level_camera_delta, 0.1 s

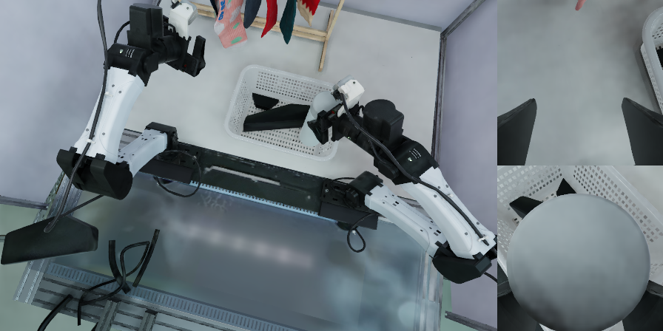R 205 661 319, -53 44 73, 81 0 59, 69. L -157 658 502, 42 62 66, 84 1 -54, 85. Camera 874, 1 96 26, 100 -1 0

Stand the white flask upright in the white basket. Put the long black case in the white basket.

R494533502504498503459 L499511493494503502501
